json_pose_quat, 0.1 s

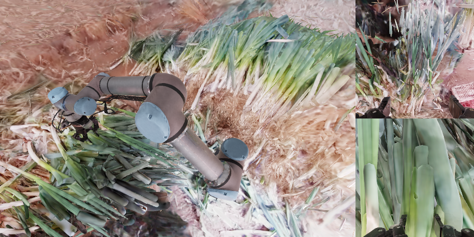R 675 -213 503, -17 1 -99, 5 100 0, 43. L 376 503 854, 52 -2 -85, 3 100 0, 88. Camera 24 8 1361, 30 -52 -80, -87 -50 0
{"right": {"position": [0.675, -0.213, 0.503], "rotation": [0.084, -0.027, -0.996, -0.001], "gripper": 0.043}, "left": {"position": [0.376, 0.503, 0.854], "rotation": [0.270, 0.012, 0.963, -0.005], "gripper": 0.088}}

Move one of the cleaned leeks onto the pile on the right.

{"right": {"position": [0.676, -0.215, 0.485], "rotation": [0.091, -0.029, -0.995, -0.001]}}
